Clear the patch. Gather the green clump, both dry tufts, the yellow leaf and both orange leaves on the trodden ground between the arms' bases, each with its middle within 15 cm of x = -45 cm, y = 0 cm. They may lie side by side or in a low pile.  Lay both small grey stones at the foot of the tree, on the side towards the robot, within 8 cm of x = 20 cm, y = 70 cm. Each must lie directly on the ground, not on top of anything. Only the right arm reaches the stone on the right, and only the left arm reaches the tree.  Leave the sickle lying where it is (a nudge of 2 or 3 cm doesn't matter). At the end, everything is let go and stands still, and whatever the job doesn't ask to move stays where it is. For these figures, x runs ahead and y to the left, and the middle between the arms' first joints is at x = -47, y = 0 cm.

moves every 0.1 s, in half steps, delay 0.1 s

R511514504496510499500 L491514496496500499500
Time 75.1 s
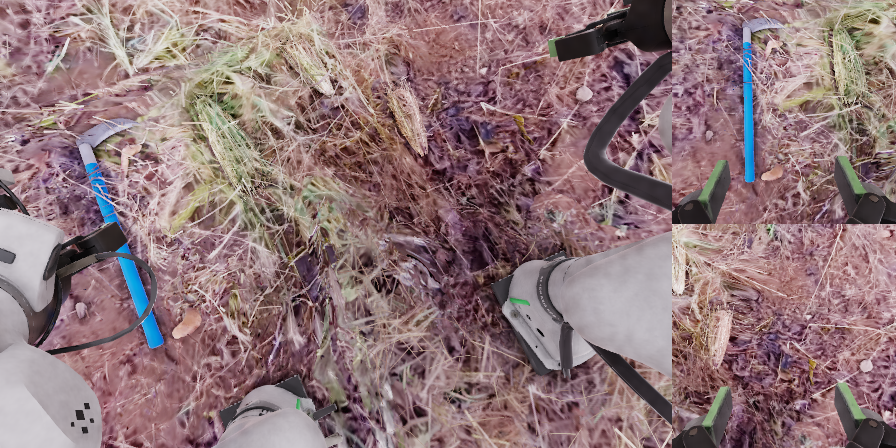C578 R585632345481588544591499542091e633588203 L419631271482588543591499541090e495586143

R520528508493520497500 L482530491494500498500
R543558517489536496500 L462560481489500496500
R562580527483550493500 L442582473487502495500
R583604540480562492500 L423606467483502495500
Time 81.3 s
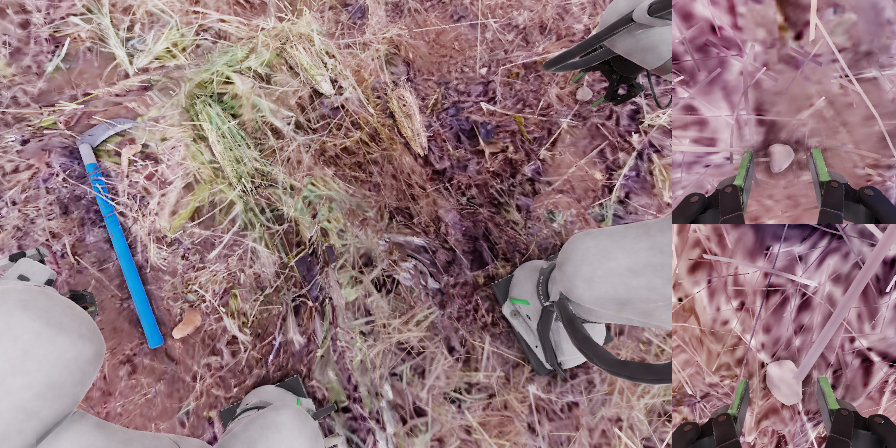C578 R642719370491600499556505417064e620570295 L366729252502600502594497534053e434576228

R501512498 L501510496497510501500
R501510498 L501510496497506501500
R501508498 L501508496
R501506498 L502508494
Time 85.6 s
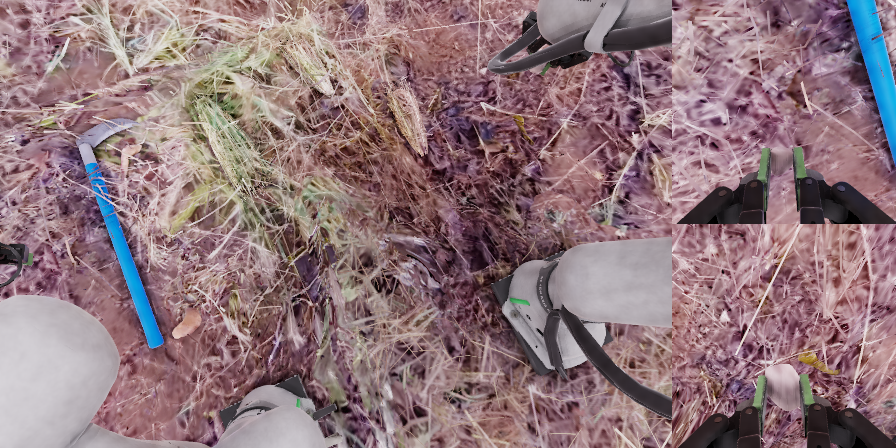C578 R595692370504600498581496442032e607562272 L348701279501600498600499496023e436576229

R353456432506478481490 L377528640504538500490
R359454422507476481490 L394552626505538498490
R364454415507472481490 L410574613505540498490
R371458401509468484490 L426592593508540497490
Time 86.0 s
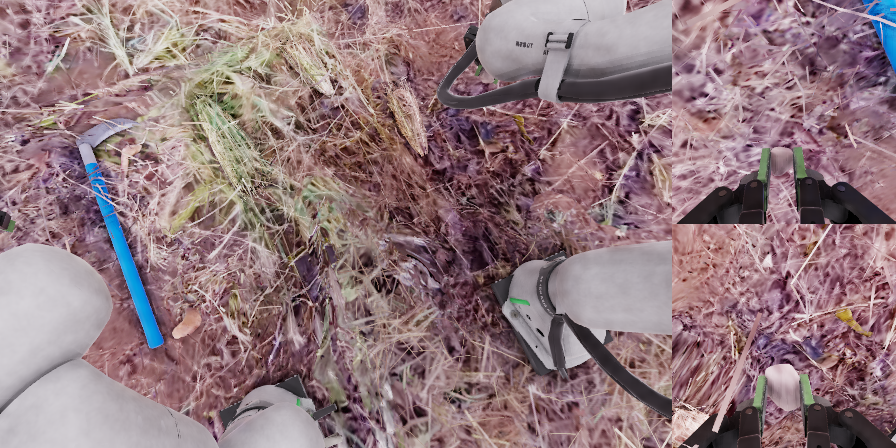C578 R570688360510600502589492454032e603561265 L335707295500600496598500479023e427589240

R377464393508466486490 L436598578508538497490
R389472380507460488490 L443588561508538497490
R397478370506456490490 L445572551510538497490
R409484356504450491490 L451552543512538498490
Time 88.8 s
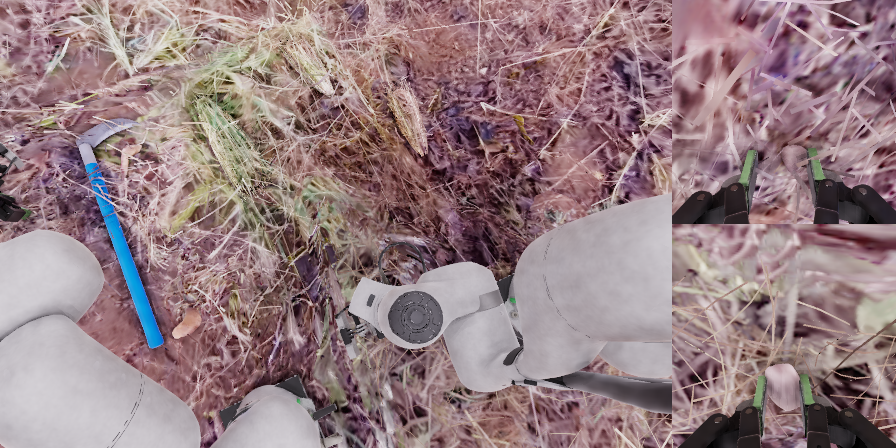C578 R530727248505600501461501592032e584565259 L325729307500600500580500440047e413611246

R490502503 L503498497
R490500503501500503524 L503498497
R490500503501500503524 L503498497
R493500501501500503524 L503498497
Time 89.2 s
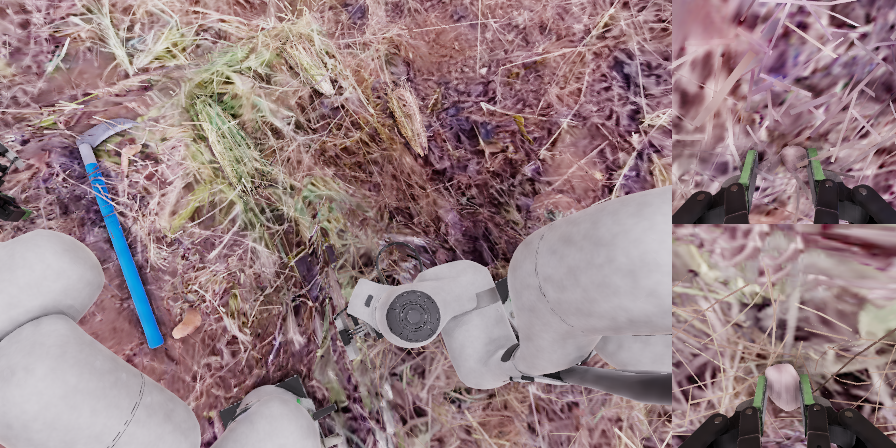C578 R529727249504600501459501591040e583565260 L325729307500600500580500440047e413611246

R496500499500502500516
R500500496500502500506 L503496499
R500500496 L503496499
L503496499
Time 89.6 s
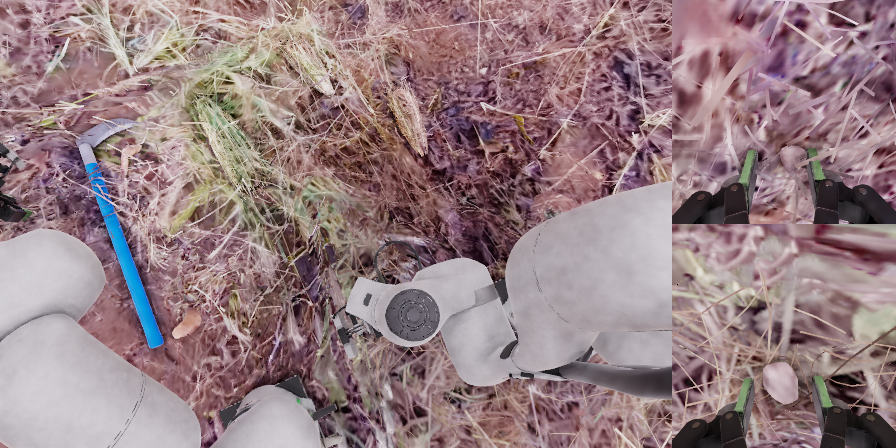C578 R529727249504600501460500591056e583565260 L325730307500600500580500440047e413610247

hold
hold
hold
hold
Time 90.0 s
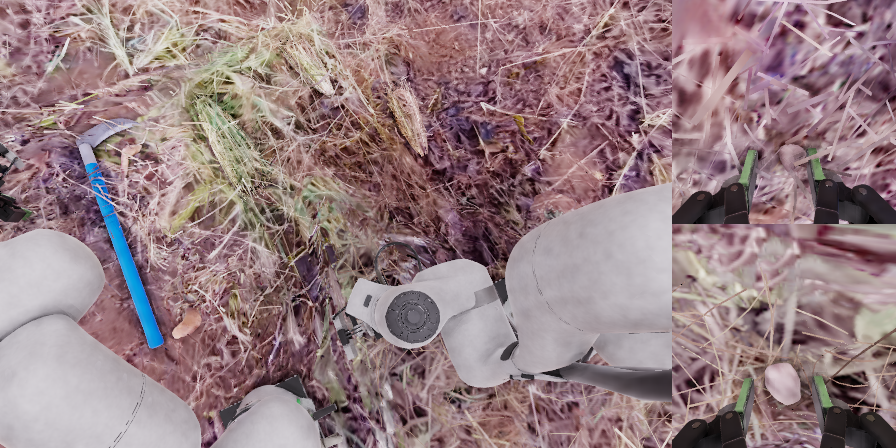C578 R529727249504600501460500592056e583565260 L325729307500600500580500440047e413610246

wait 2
R501482503500502500500 L501482503
R500464506500504500500 L503464503
R500428522500512500500 L525432501497500501500
R501398541504520500500 L546404499
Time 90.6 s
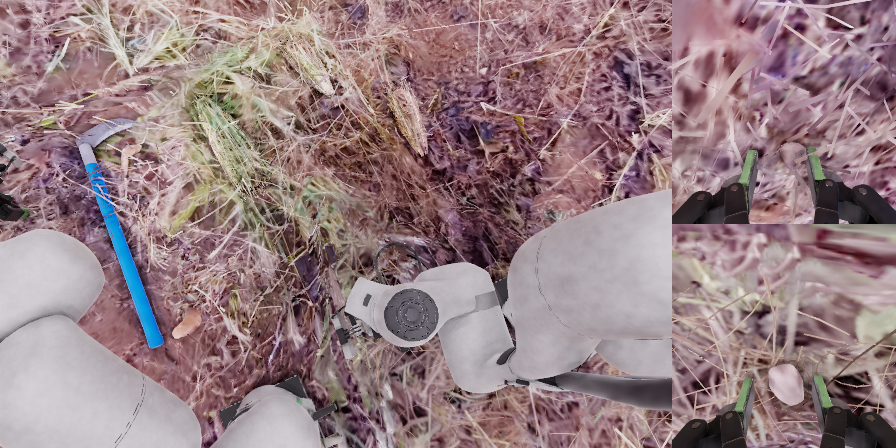C578 R528725247505600498464503593056e588564257 L325726308499600501580501440047e415607246

R499364573506528502500 L574378504494498500500
R500342592507532503500 L596360508491498501500
R502336608507536505482 L627376512488498502517
R505338616505538504482 L651400511488496504517
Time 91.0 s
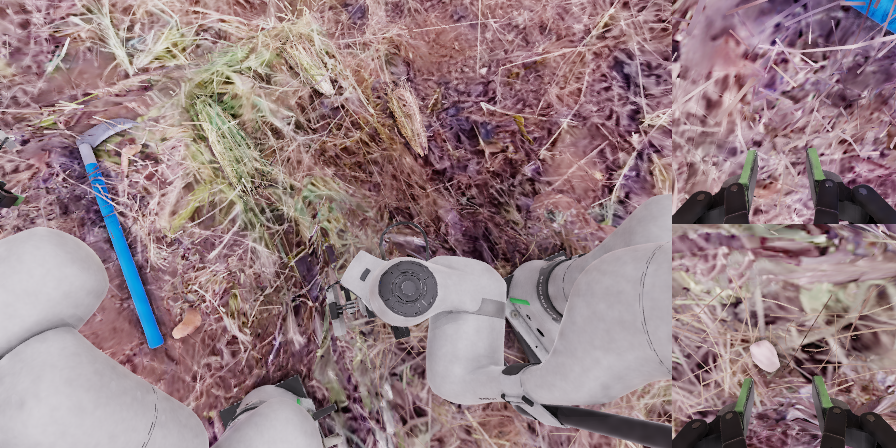C578 R526707258505600499481502598053e606562248 L335708312498600501580502441048e423595244

R512360632503540503486 L672436506487496506515
R517384645501542503500 L683460500489494506506
R527418659502542501500 L683470496490494509500
R533446670503540499500 L678472491492494510500
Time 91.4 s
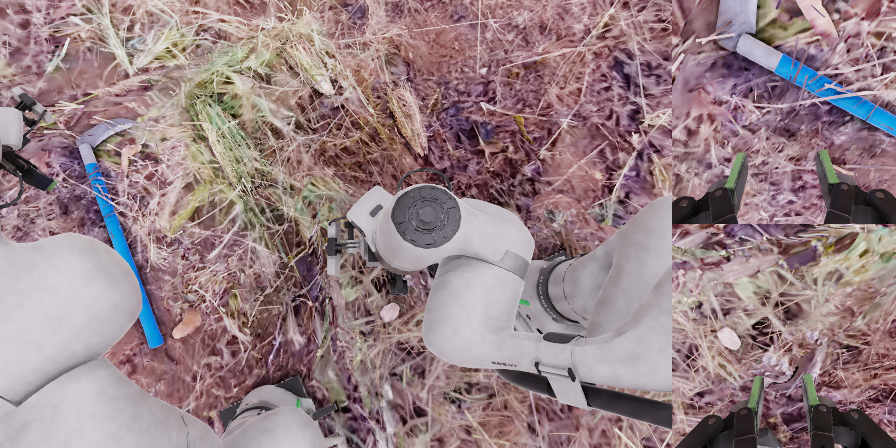C578 R526688278501600499504501600039e620563241 L362700317497600496582500442064e437582240

R545470673501540496500 L676470486496496511500
R554484672500540496500 L673466483497496512500
R565490666498540495500 L670464478497498512500
R574494661498538495500 L671464476499500513500
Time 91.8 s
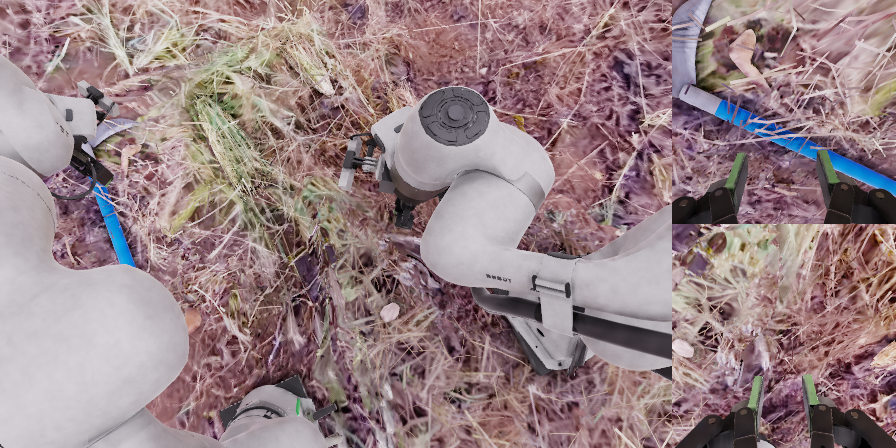C578 R533684304500600501527500596039e618563241 L390697316493600493583501444064e449573233

R588496652498538495500 L671464471500502511500
R601496646497538497500 L670464469503504510500
R617500633497540497500 L666464461503506508500
R630502623497540497500 L663464458505508509500
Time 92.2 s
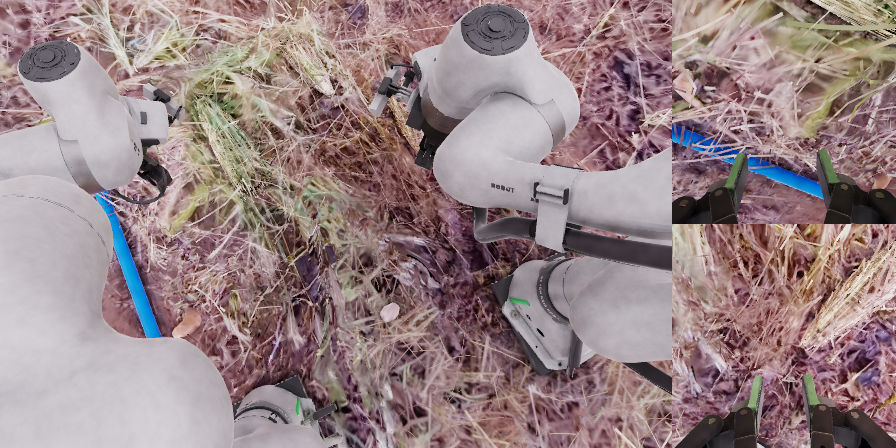C578 R546683326500600500548500588039e614562245 L418694312491599492582503442064e459566222

R641512606499538497500 L659464452506512507500
R648520594499538497500 L656464448506514507500
R654532579501538498500 L655464441507516505500
R658542568501538498500 L652464438507518505500
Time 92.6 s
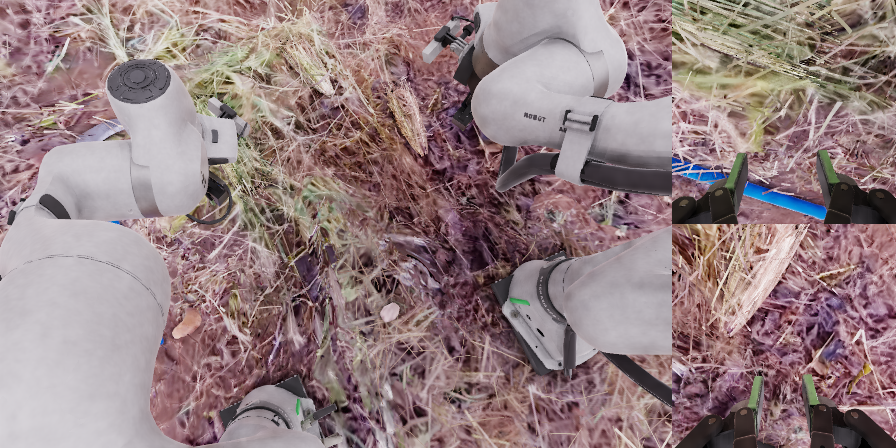C578 R568685342500600499567501575039e613561249 L445691304490599493578503437064e465562209

R664550553501538498500 L650462431507522503500
R668554543501538498500 L650462426507522499500
R670556532501538498500 L649460419508524497500
R669560525503538499500 L647460412506524496500
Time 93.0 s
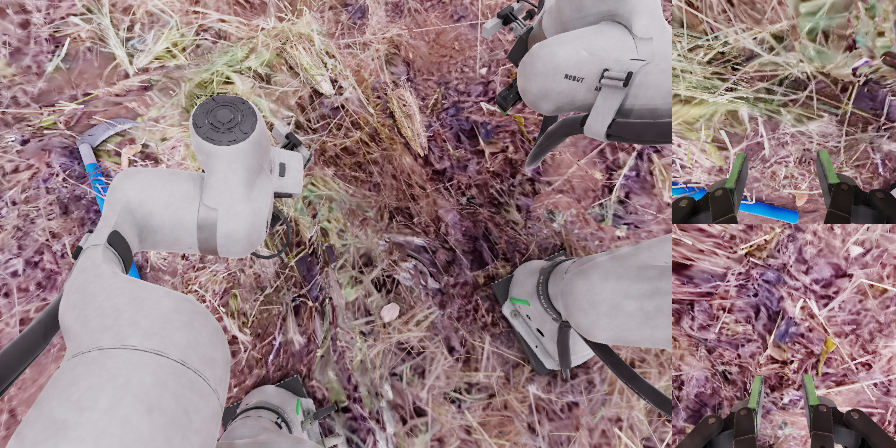C578 R592691350500600499582501558039e613561253 L469689292491600496569504428064e468561194

R647572516503534499500 L646462405504524495500
R626584507501530498500 L643464400503524497500
R587586503501520498500 L640472397503526497500
R562584501499514497500 L637478393501526496500
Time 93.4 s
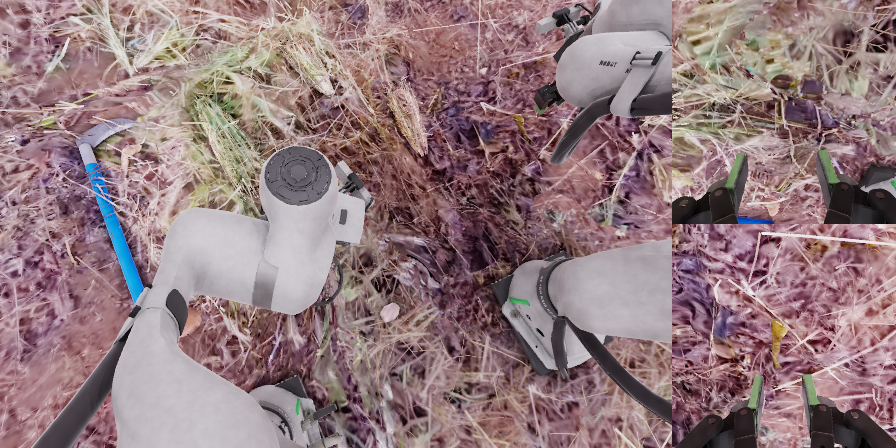C578 R612701352499600500591501541039e613561261 L491687277494600498559502419064e468563179

R539568500499506497500 L632502391501524496500
R524552499 L626522391501522496500
R515530500 L610562402501520498500
R511514500 L601592415501520498500
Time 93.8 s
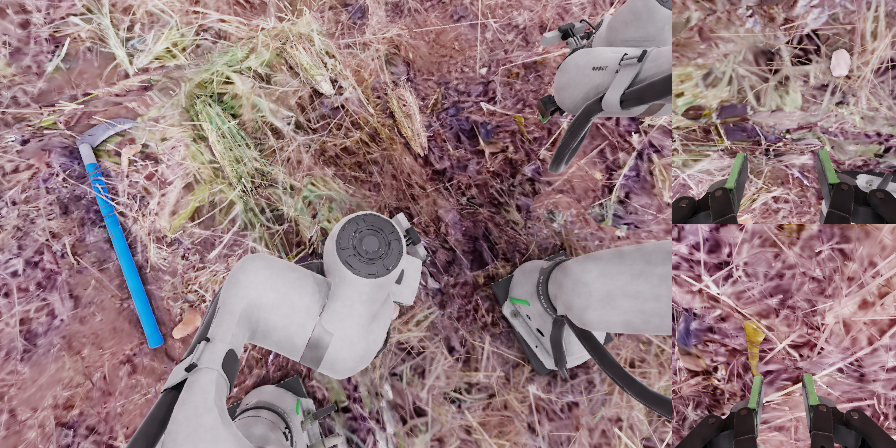C578 R616710352501600499593500538039e612562270 L509691258496600498548500413064e465564172

R510504502 L584608435501516498500
R508500501 L577614449498514499500
R508500501 L567600467498510499500
R506500500 L564588476496506500500
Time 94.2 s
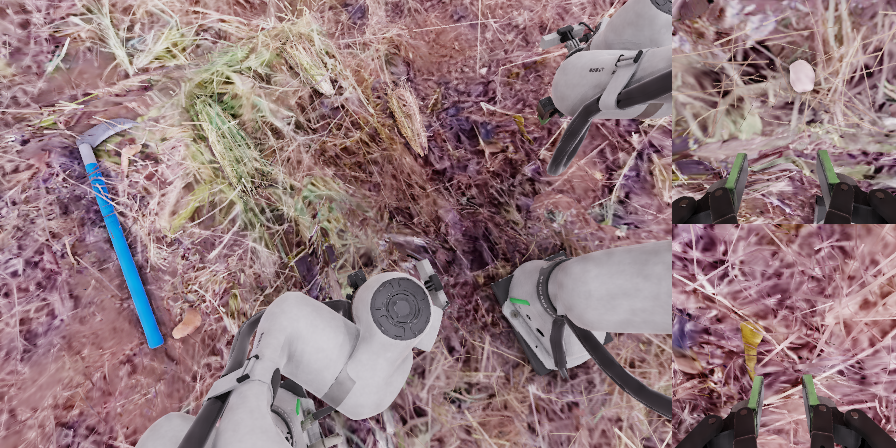C578 R617711352501600499593499538039e612562271 L516707248496600500541502409064e468563178

L557566486494504498500
L552548493
L544526503
R496500500 L542512508
